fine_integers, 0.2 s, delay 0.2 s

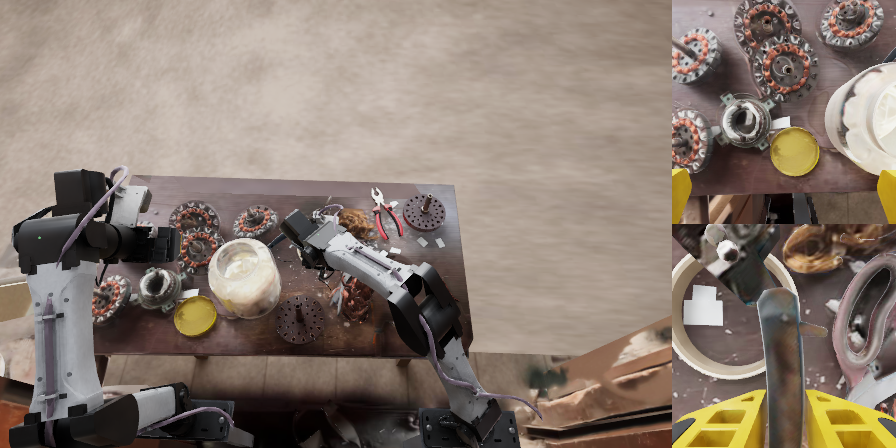R 379 17 64, 40 -5 -92, -7 -100 2, 17. L 270 349 318, 46 0 -89, -1 -100 -1, 94. Camera -82 -17 987, 52 1 -85, 3 -100 1
37868,1725,6404,30409,-970,6330,1708,27007,34906,31757,-30452,124,-7479,9400

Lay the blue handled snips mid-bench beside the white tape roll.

37353,2625,3934,30426,-966,6239,0,27010,34905,31763,-30450,127,-7484,9400
